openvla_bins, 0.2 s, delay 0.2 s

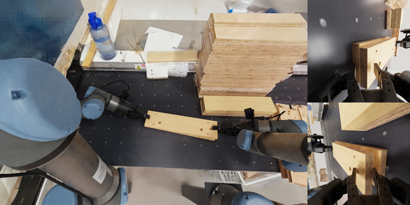R 314 137 708, -82 11 56, 53 50 68, 35. L -42 84 766, 84 41 36, 50 -32 -80, 40. Camera 742, -1 -49 -87

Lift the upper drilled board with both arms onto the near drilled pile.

126 128 128 128 128 128 100 128 128 128 128 128 128 116
